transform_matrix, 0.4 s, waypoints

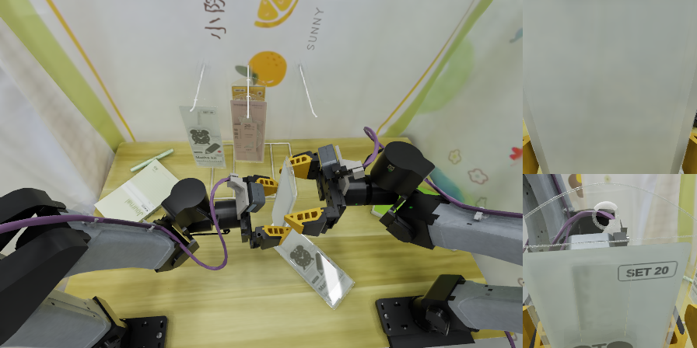R 199 -23 243, 4 100 -3, 100 -4 -4, 93. L 197 -17 178, 7 -100 -1, -100 -7 1, 84. Camera -13 54 620, 56 -7 -83, -7 -100 3
right matrix: 0.041 0.998 0.040 0.199 0.028 -0.041 0.999 -0.023 0.999 -0.040 -0.029 0.243; gripper: 0.093
left matrix: 0.006 -0.998 0.069 0.197 -0.008 -0.069 -0.998 -0.017 1.000 0.005 -0.008 0.178; gripper: 0.084

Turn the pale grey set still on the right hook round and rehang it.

right matrix: 0.032 0.999 0.042 0.199 0.022 -0.043 0.999 -0.023 0.999 -0.031 -0.024 0.244; gripper: 0.067
left matrix: 0.008 -0.998 0.069 0.198 -0.010 -0.069 -0.998 -0.017 1.000 0.008 -0.011 0.178; gripper: 0.066
